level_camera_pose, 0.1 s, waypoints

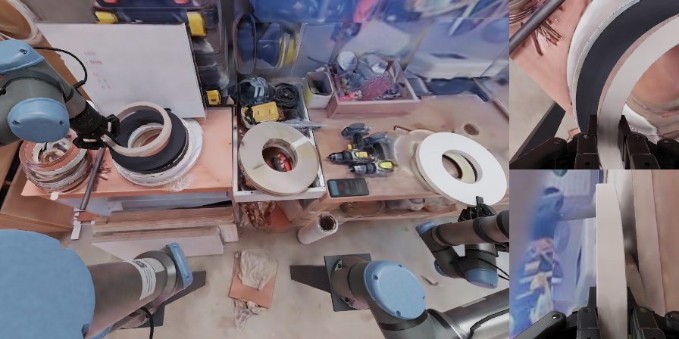R 919 766 232, 39 1 92, 0 100 -1, 24. L -438 572 348, 0 100 0, 64 -1 77, 20. Camera 808, 3 91 42, 100 -3 0
R730691308539501592500600499024 L390643337500600500564499577020

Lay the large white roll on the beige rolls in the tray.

R730686308539500592500600499000 L390649337501600500564499577000
